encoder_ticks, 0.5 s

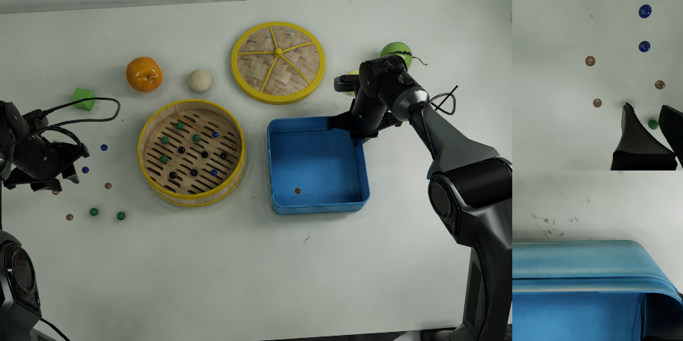R joints 13 131 -101 1 70 14, 423 -196 26, -8 -1 -100, -2 -100 1, 3. L joints 15 107 -80 -3 69 -5, 346 382 95, -3 -4 -100, 36 -93 2, 28. Camera 56 34 855, 35 -1 -94, -7 -100 -1
2194,3540,895,2057,2841,2206,3,2222,3260,1141,2019,2831,1989,28

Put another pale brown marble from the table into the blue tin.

2194,3540,895,2057,2841,2206,0,2295,3317,1122,2033,2782,2051,28
